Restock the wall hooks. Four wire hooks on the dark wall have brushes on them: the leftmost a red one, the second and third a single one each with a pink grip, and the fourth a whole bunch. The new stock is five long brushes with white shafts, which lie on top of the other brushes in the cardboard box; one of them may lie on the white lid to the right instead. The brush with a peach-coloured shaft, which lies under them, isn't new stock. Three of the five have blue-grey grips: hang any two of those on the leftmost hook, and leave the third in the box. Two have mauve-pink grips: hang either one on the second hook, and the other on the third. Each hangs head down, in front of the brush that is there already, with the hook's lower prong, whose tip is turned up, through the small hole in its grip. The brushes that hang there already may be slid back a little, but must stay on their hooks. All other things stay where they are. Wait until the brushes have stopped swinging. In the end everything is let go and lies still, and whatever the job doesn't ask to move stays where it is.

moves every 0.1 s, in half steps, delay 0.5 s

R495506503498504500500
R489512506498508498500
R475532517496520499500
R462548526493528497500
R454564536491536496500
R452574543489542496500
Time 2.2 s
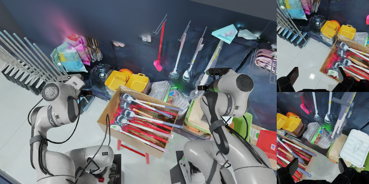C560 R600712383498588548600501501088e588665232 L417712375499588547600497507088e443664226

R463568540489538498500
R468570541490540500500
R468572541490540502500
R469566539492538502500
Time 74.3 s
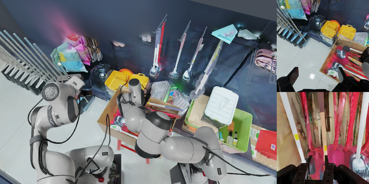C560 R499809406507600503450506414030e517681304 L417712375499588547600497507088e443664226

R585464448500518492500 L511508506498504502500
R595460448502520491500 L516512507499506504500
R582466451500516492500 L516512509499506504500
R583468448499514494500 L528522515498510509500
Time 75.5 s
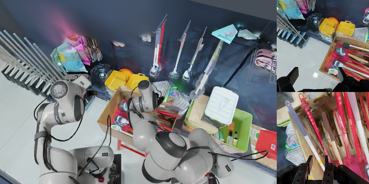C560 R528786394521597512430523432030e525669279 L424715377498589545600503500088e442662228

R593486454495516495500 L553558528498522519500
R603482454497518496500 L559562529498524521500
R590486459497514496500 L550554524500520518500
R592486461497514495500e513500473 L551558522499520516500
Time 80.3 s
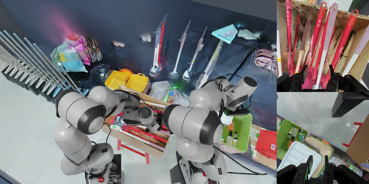C560 R640764366499600496400499495030e550648307 L519796356512598513482515403051e444645321

R501498496 L522514485487516498500
R501498496 L520514486487516498500
L516510489489512498500
L516510489489512498500
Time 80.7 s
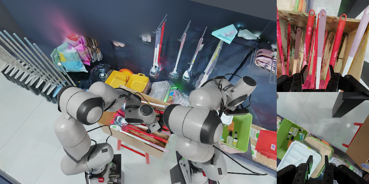C560 R640764366499600495400499495030e550648307 L523798354514599506471509405051e442648328

L514510491489512498500
L511506494492510500500
R495502497 L507504494494506499500
R495502497 L504500497496504499500
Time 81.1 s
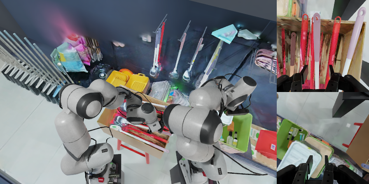C560 R640764366500600495400499495030e550648307 L525801352515599499464505407051e440652335

R495502497
R496502499
R496502501
R496500501
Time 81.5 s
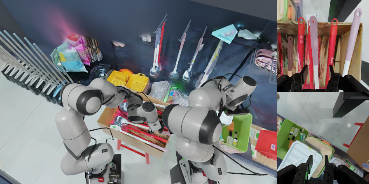C560 R641764366500600495400500495030e549648307 L527802351515599495460502409051e438655339

R496500503
R496500503
R496500503
R496500503
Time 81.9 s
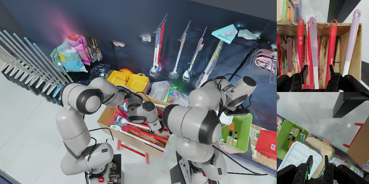C560 R641764366500600495400500495030e549648307 L527802351516599494459501409051e438656340

R496500503
R496500503
Le479516517
Le458530533
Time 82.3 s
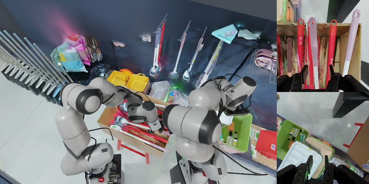C560 R641764366500600495400500495030e549648307 L527802351515599493458501409051e437656340

Le440546547
L505502503e432560555
L509502502
L510502500
L508502498
hold
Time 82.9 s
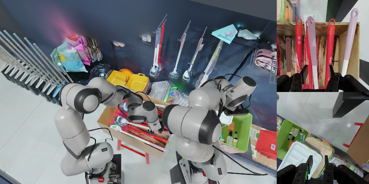C560 R640764366500600495400500495030e549648307 L526802350514599494457500410051e435657341

hold
L495496503
L493498506
L491498506
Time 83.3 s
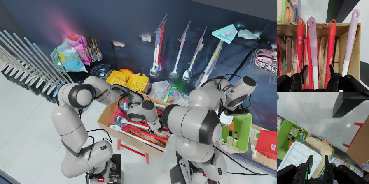C560 R640764366500600495400500495030e549648307 L527802350516598492458499409051e427664347

L491500506
L493500506
L493500504
L494500501
